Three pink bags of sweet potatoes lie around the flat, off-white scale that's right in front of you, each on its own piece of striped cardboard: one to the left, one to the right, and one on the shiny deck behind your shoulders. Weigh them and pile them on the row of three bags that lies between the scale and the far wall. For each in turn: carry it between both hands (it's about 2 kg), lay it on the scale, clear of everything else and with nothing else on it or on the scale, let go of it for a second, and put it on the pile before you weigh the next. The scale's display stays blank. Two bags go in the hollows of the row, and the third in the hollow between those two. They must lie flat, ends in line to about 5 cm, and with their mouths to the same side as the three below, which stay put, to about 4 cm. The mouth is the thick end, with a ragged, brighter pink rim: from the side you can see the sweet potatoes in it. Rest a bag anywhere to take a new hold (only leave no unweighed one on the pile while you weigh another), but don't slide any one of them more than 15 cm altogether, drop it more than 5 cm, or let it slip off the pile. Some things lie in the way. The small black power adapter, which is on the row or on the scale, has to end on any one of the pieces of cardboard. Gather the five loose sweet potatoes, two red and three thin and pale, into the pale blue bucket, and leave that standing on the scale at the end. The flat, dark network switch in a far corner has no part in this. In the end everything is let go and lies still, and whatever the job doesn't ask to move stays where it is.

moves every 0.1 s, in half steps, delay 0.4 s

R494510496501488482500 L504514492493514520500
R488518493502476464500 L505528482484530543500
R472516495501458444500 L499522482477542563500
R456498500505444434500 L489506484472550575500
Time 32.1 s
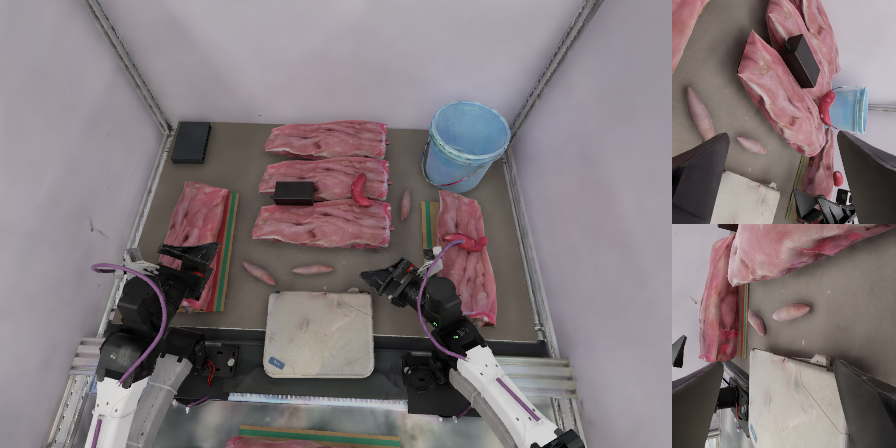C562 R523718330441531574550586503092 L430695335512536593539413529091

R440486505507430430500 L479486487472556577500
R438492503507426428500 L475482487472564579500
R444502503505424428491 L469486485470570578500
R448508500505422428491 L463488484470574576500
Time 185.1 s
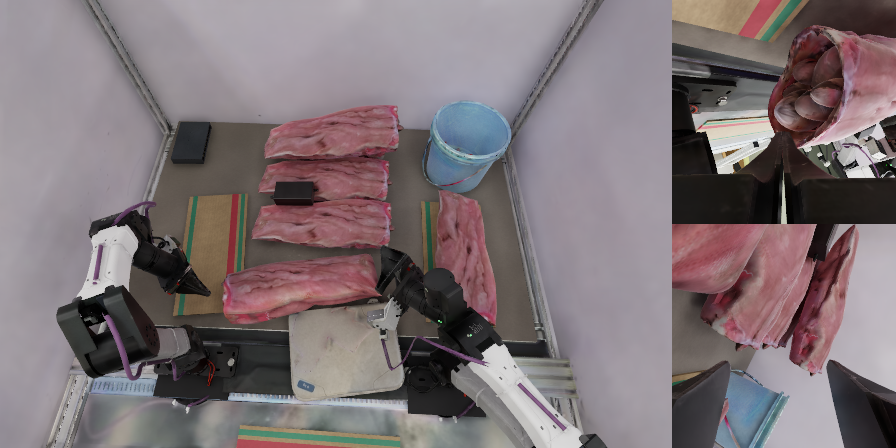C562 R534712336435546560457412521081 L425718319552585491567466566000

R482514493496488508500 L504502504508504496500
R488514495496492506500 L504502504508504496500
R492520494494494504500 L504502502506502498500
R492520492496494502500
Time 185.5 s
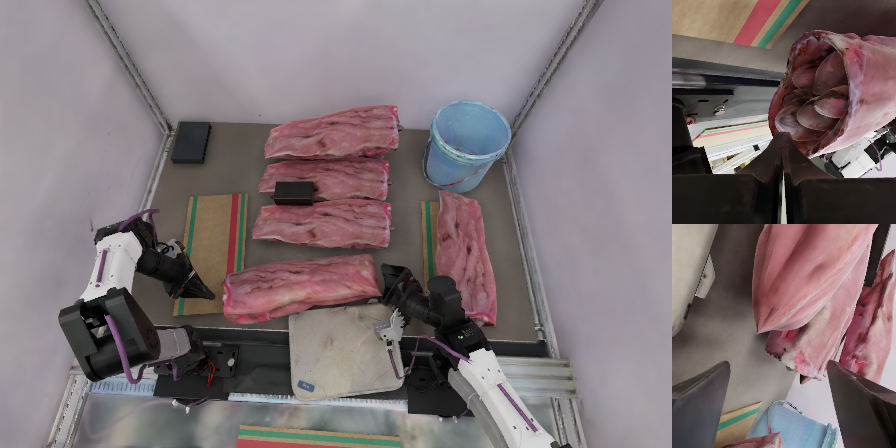C562 R534725333429548552461412528081 L426720319553584494566463565000

R494520494494496502500
R498514496
R500506498
hold
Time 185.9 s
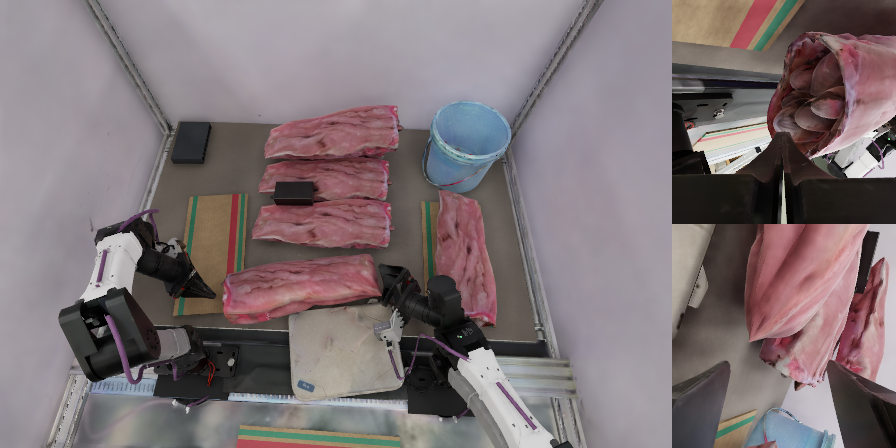C562 R532725332426546549463411526081 L427720320554584496567460563000

hold
hold
hold
hold
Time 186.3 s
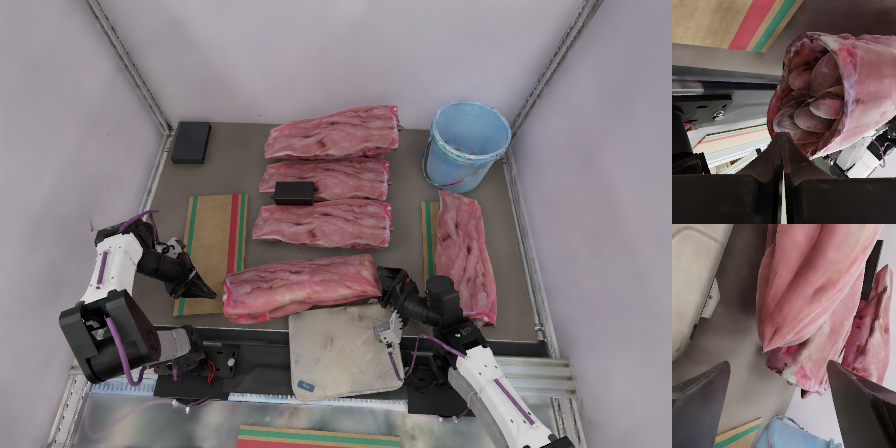C562 R531726332425546547463411528081 L427720320554584496567460563000

R492492504504498502500 L506506506500500498500
R482486509508494504500 L513514511502498496500
R470486507508490504500 L520518509502498494500
R460492506506486502500 L524522509500496492500
R454500498502484502500 L526518507498496490500
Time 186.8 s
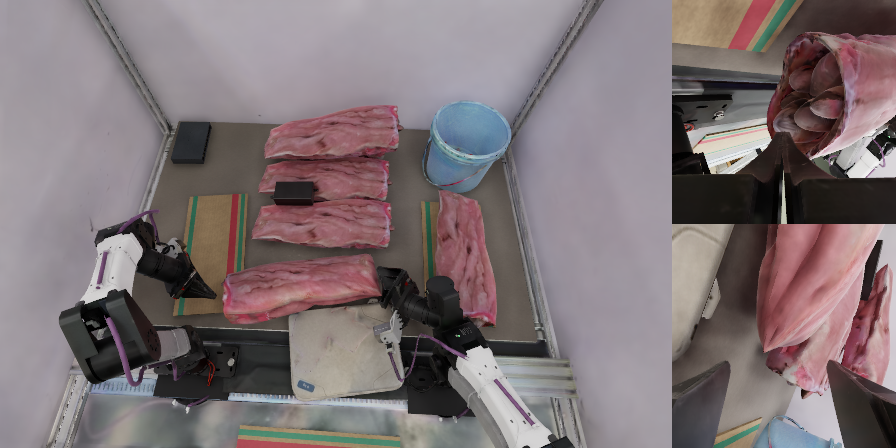C562 R531726332425546548463411527081 L427720320554584496567460562000

R456502496502484502500 L526512507496496490500
R462498498502488502500 L520506507496496492500
R468494498502488502500 L516504507496496494500
R476492499502492502500 L510502508496496496500
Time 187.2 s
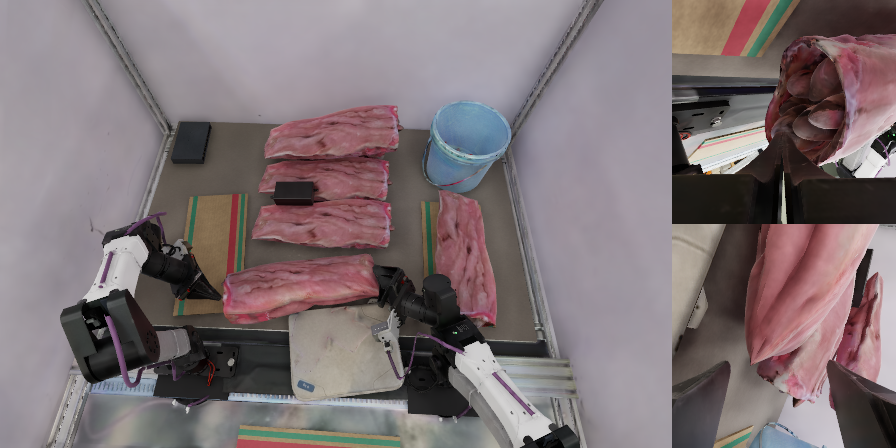C562 R528726332422544545463410524081 L430722320556583496567457561000

R474486497504490504500 L506502506496496496500
R476482497504490504500 L502500504496496496500
R478480497504492506500 L502500504496494496500
R480478495504492506500 L502500504496496498500
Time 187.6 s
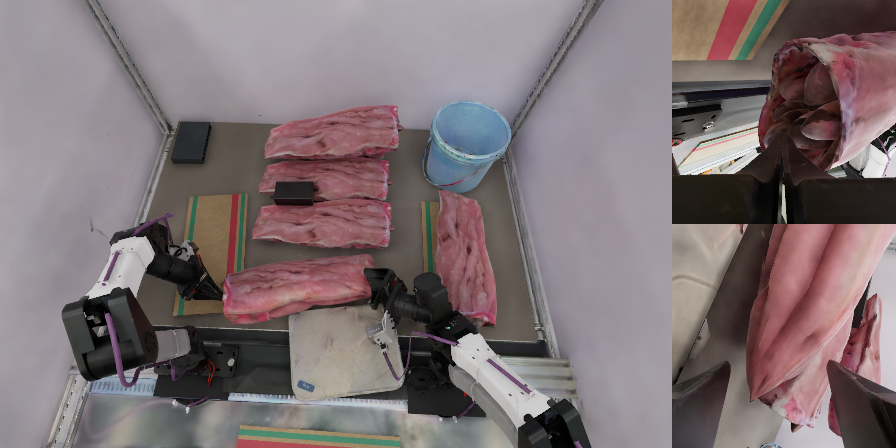C562 R523728331420546539460411523081 L433724320559581495566456560000

R480476495504492506500 L502500504496496498500
R480478495504492506500 L502500504
R480476495504490506500 L502498504
R480478497504490508500 L502498506
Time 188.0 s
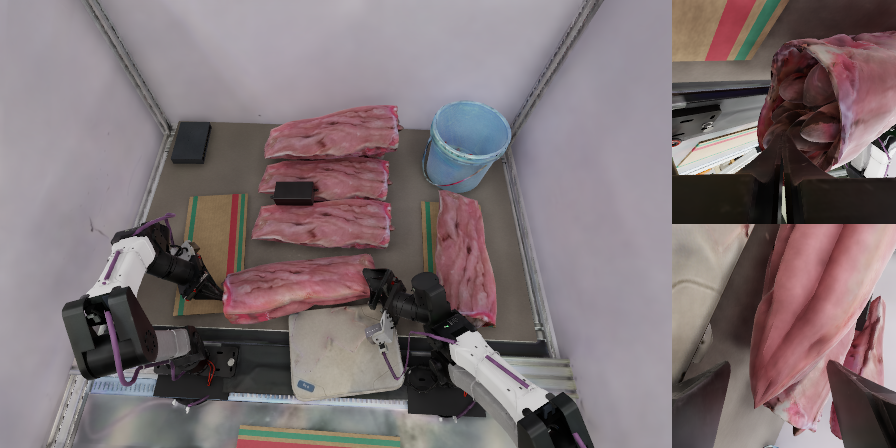C562 R523728331421547539460412524081 L433724320559581494566456560000

R482476497504490508500 L502498504
R482478497504492508500 L502498504
R482478497504492508500 L502496504
R482478497504492508500 L502498504
